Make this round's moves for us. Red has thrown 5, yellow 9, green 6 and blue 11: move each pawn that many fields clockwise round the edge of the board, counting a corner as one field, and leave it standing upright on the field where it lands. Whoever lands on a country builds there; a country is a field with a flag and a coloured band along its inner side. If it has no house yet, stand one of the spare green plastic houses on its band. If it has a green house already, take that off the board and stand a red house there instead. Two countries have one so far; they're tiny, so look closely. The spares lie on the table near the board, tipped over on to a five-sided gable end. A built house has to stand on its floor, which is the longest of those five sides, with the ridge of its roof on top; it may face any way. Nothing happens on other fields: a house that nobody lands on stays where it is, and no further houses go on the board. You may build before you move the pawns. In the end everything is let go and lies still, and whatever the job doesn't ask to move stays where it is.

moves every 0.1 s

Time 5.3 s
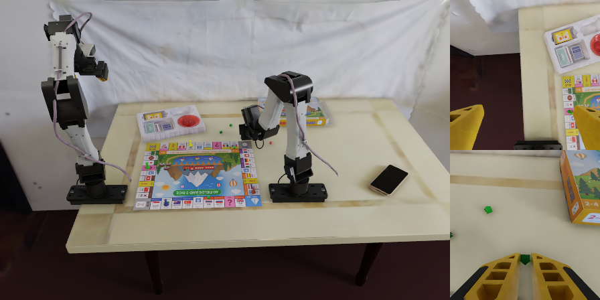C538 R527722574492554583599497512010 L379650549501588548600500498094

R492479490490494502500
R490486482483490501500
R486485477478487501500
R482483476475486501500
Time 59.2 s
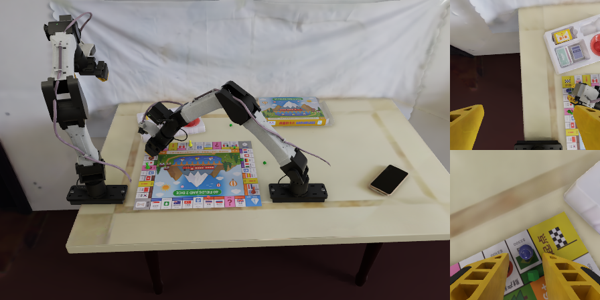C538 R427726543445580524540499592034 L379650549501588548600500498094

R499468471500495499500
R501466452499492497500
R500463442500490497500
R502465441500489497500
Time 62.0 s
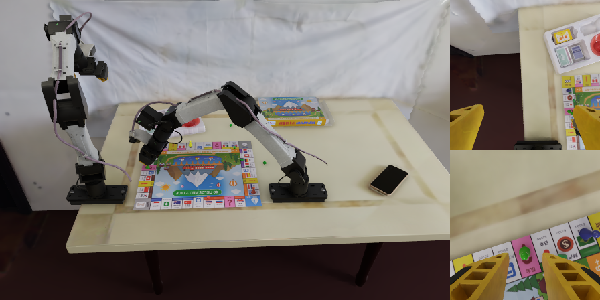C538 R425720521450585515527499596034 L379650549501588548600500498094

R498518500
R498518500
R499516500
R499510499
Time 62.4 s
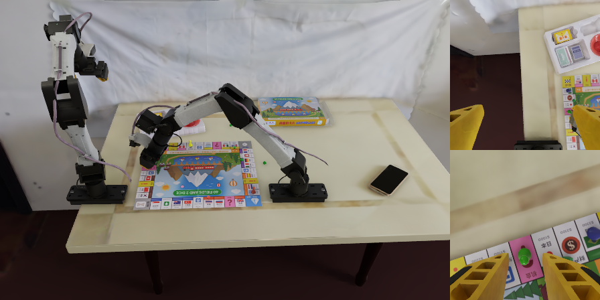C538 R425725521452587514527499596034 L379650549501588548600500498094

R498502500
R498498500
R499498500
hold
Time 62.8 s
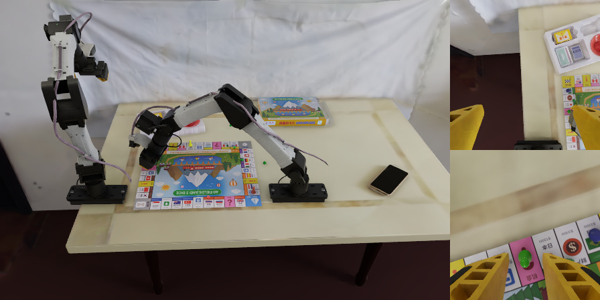C538 R425725521452586515527499596034 L379650549501588548600500498094

hold
R500500500500500500471
R500500500500500500471
R500500500500500500488
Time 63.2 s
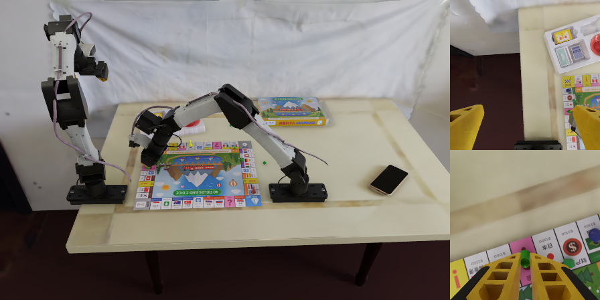C538 R425725521452586515527499596008 L379650549501588548600500498094

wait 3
R500496500
R500492500
R500482500
R501473500
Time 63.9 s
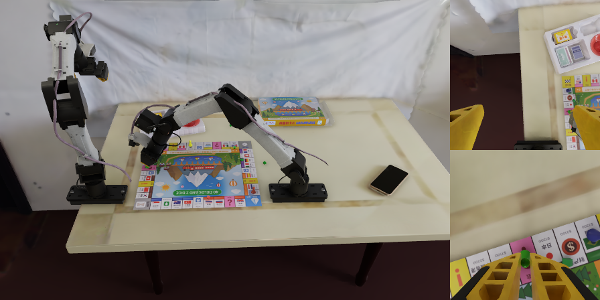C538 R425723521453587514527499596008 L379650549501588548600500498094

R504473506500501501500
R506475513500503502500
R518479532500507502500
R528478549500511502500
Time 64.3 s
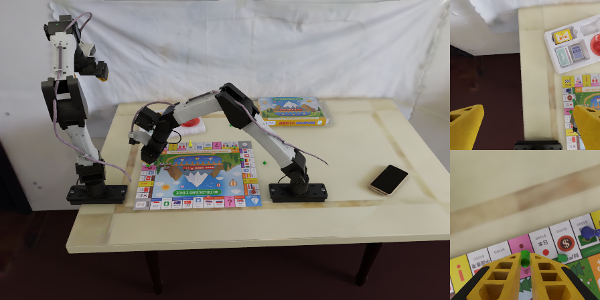C538 R425722522454588514527499596008 L379650549501588548600500498094

R541479569500516502500
R548481578500518503500
R546488569500516502500
R541493558500514502500
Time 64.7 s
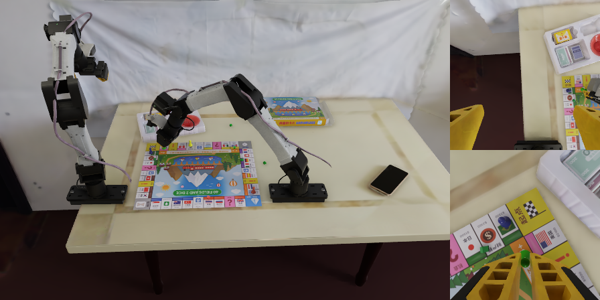C538 R439720549457587524547499588008 L379650549501588548600500498094

R529502537500509501500
R520508521500505501500
R514507509
R511508502
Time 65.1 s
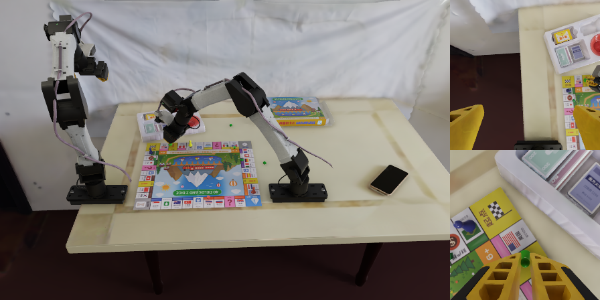C538 R443723556457586528552499586008 L379650549501588548600500498094

R510506499
R509505500
R510505500
R509504500
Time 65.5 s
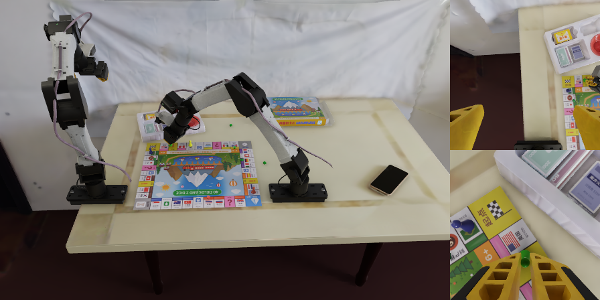C538 R443723556456585528552499586008 L379650549501588548600500498094

R510504499
R510504500
R510504499
R509503500
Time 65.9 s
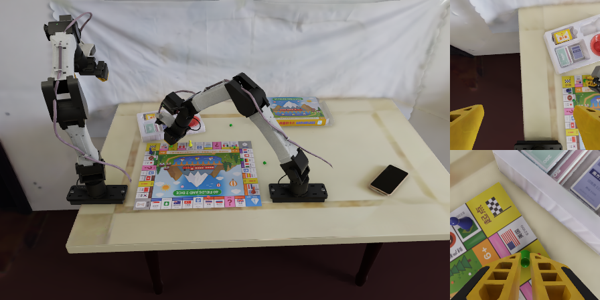C538 R444724556457586527552499586008 L379650549501588548600500498094

R507501501
R506499501
R506499501
R505499501
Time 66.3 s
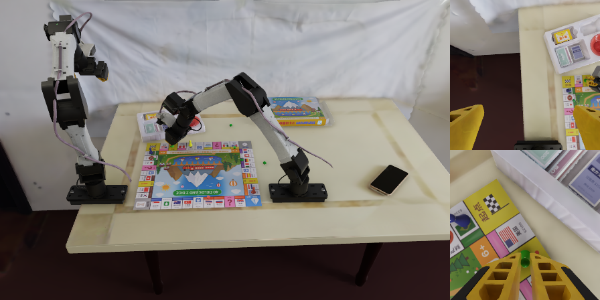C538 R445725556457586527552499585008 L379650549501588548600500498094

R503499501
hold
hold
hold
R500499500499500500527
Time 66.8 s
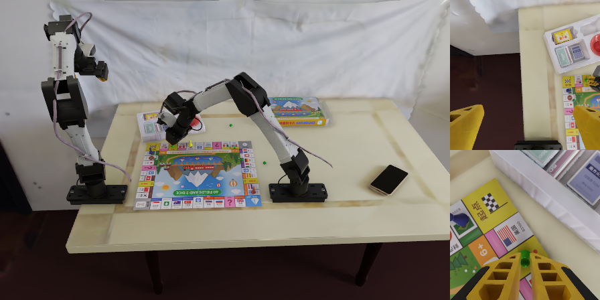C538 R446725556458586527552499585013 L379650549501588548600500498094

R500499500499500500527
R498498500500500501516
R496497499
R496497498
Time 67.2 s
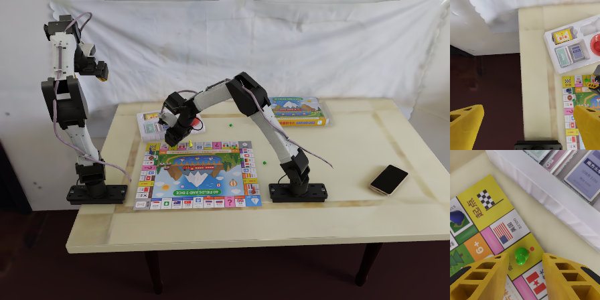C538 R447725557459587527553499585035 L379650549501588548600500498094

R496497498
R496495498
R497492499
R497484500
R497476500
R500474501501500503500
R501472503503501505500
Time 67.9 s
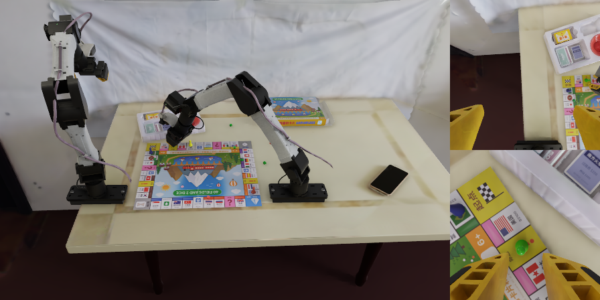C538 R449723555460588526553499585035 L379650549501588548600500498094

R518477501502503504500
R538488500501505502500
R549497500500506501500
R550499502500507501500
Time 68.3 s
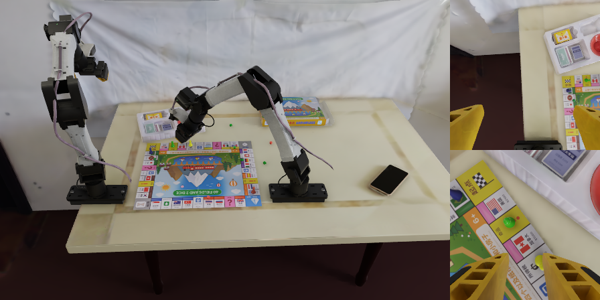C538 R461719555460587529557499582035 L379650549501588548600500498094

R534499501500505501500
R520498500500503501500
R507499500
R503499501
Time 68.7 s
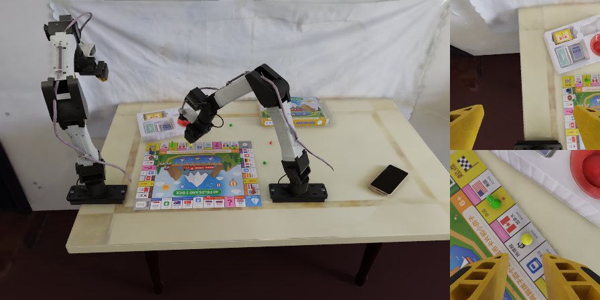C538 R468719554461587530559499581035 L379650549501588548600500498094

R500499502
R500498502
R500498502
R500498502
R500498502
hold
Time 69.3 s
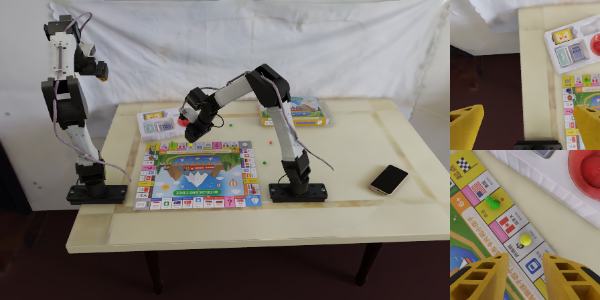C538 R468719555460587530559499580035 L379650549501588548600500498094

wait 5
R498505501
R497509503
R493514505
R490520507
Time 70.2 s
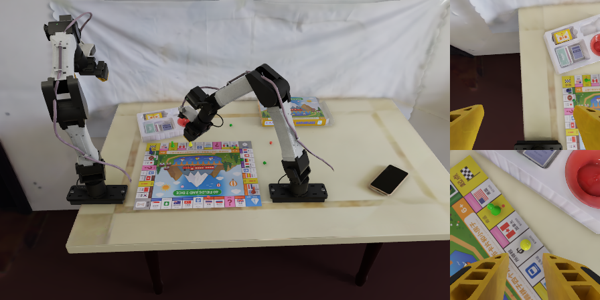C538 R466718556458585532559499580035 L379650549501588548600500498094

R490523507
R491522507
R493515505
R493510505
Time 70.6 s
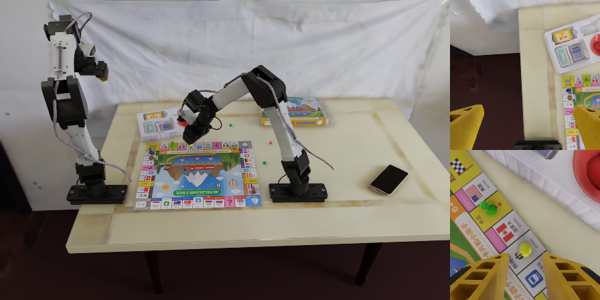C538 R466722557459586531559499580035 L379650549501588548600500498094

R493509505
R494509504
R494509504
R494510504
R496509502
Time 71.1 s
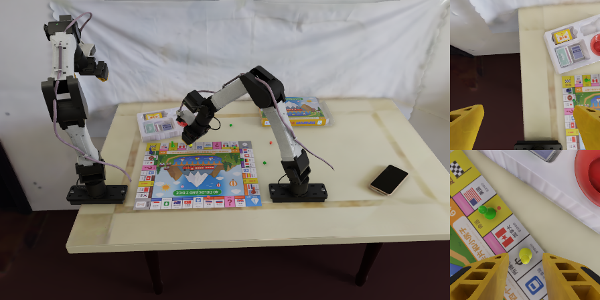C538 R464723557460586531559499580035 L379650549501588548600500498094

R498505501
hold
hold
hold
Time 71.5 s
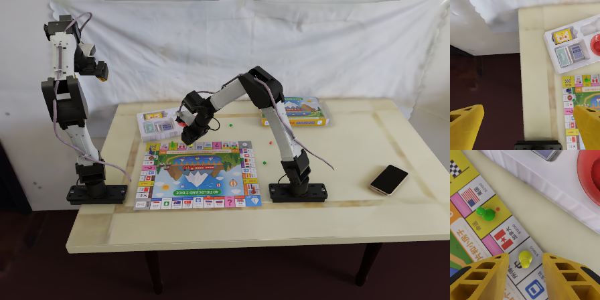C538 R464724558460586531559499580035 L379650549501588548600500498094

hold
hold
hold
R501501499500500500471
R501501499500500500471
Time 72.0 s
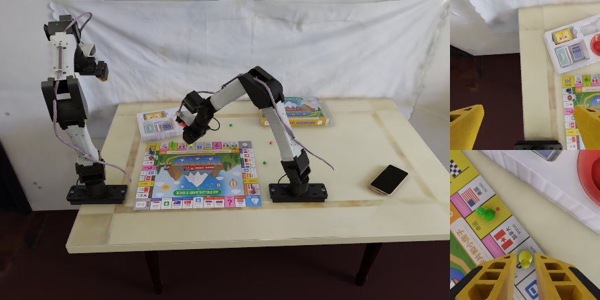C538 R464724558460586531559499580013 L379650549501588548600500498094

R501501499500500500488
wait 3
R501498499
R501494499
R501484499
R501474499
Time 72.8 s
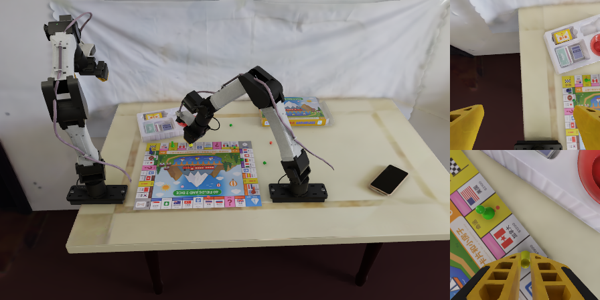C538 R464724557461587529559499580008 L379650549501588548600500498094

R504471498
R507469498503500503500
R524470492503501504500
R544478483502501502500
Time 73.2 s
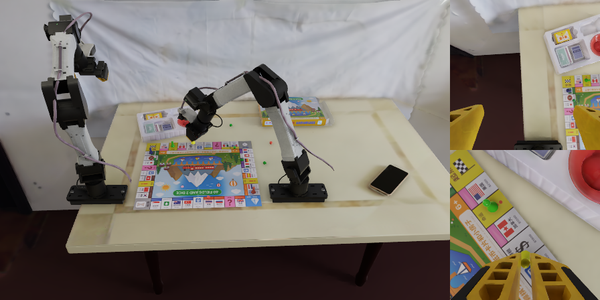C538 R469719555461587530560499580008 L379650549501588548600500498094

R563487476
R571490473
R574490469502500501500
R573490469
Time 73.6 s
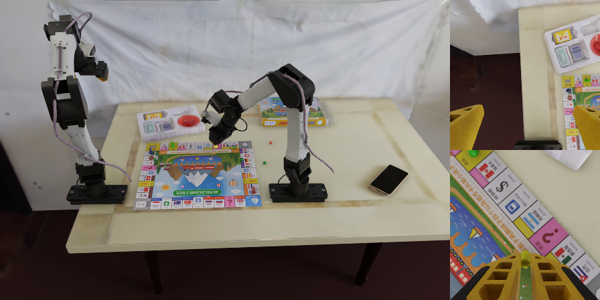C538 R494717546463587531563500577008 L379650549501588548600500498094

R571491469
R570494469502498501500
R561502471501497500500
R552509473501496500500
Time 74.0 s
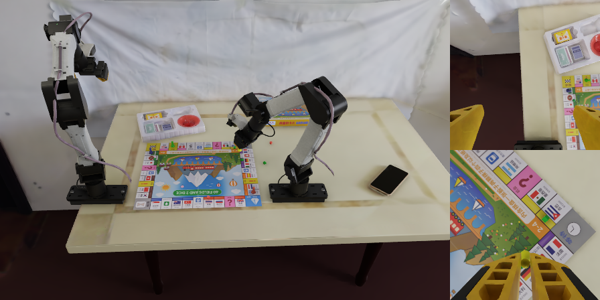C538 R516716537462586534566499575008 L379650549501588548600500498094

R533518480500495499500
R519523485500495499500
R508520490500495499500
R505516492499496499500
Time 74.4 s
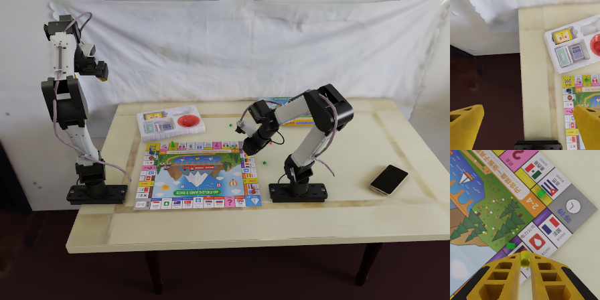C538 R523720534461586534565499576008 L379650549501588548600500498094

R503511494499497499500
R503509494
R503507494
R503507494
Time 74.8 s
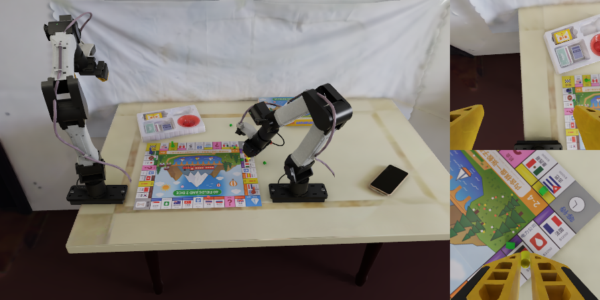C538 R523722534461586534564499577008 L379650549501588548600500498094

R503506495
R503505495
R503505494
R503504495
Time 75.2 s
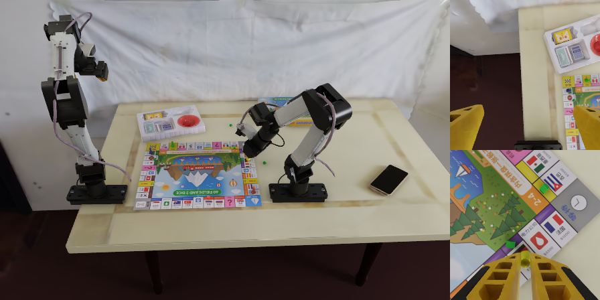C538 R523723533462586533563499577008 L379650549501588548600500498094

R502503496
hold
hold
hold
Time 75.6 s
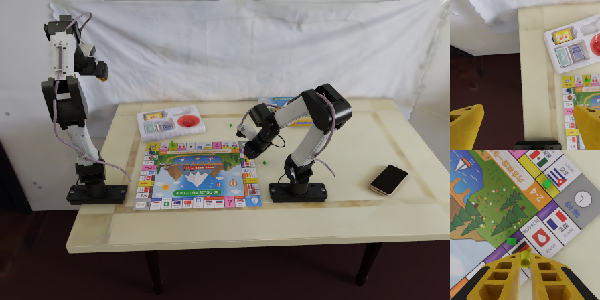C538 R523724533462587532563499578008 L379650549501588548600500498094

hold
hold
R500499500500500500527
R500500500500500500527
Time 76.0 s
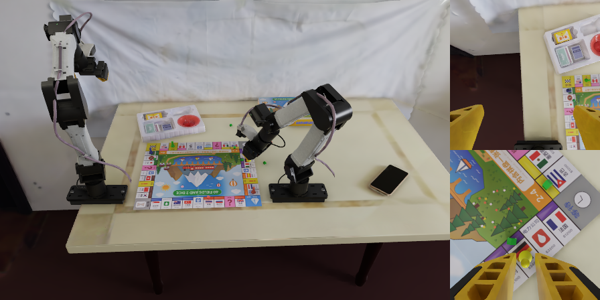C538 R523724533461586532563499578026 L379650549501588548600500498094

R500500500500500500516
hold
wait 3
R500497500
R500495500
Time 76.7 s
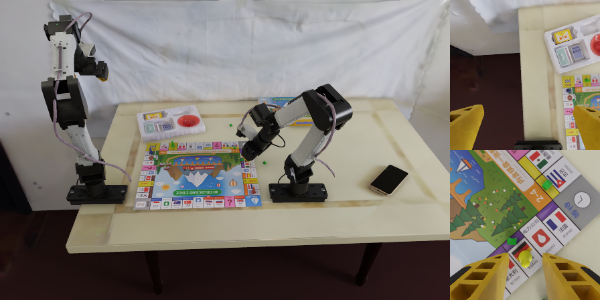C538 R524724533461586532563499578035 L379650549501588548600500498094

R500488500
R499482502
R496480501501499501500
R493479502502497501500
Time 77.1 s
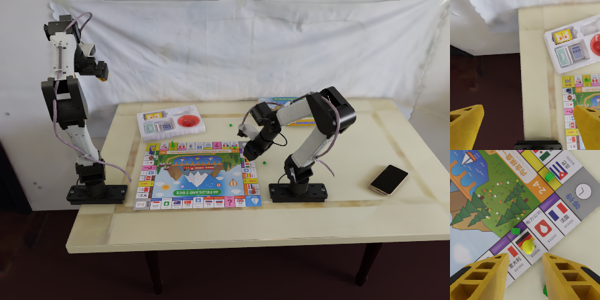C538 R525722530463588530562500578035 L379650549501588548600500498094

R494485484500491498500
R495488468498485495500
R494489450497478492500
R495491441497474490500
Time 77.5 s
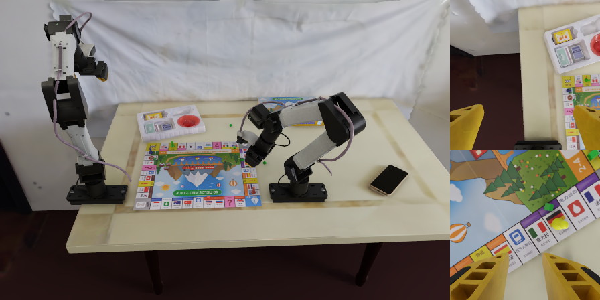C538 R526720518465592518551502586035 L379650549501588548600500498094

R497491438498473488500
R498492438500475487500
R498493449502481489500
R496493460503487491500
